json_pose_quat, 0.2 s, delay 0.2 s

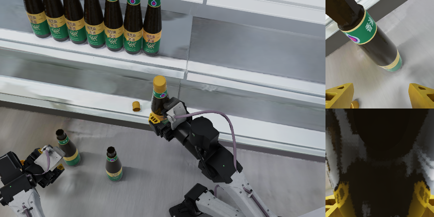R 250 -158 412, 96 24 -15, 27 -95 18, 59. L 316 209 195, 57 -49 -65, -80 -49 -33, 59. Camera -130 81 1108, 46 -30 -84, -41 -91 10
{"right": {"position": [0.250, -0.158, 0.412], "rotation": [0.019, -0.742, -0.163, -0.650], "gripper": 0.059}, "left": {"position": [0.316, 0.209, 0.195], "rotation": [0.052, 0.758, -0.501, 0.413], "gripper": 0.059}}

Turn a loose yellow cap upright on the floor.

{"right": {"position": [0.263, -0.201, 0.499], "rotation": [-0.064, -0.708, -0.023, -0.702], "gripper": 0.018}, "left": {"position": [0.332, 0.255, 0.159], "rotation": [0.085, 0.794, -0.393, 0.456], "gripper": 0.060}}
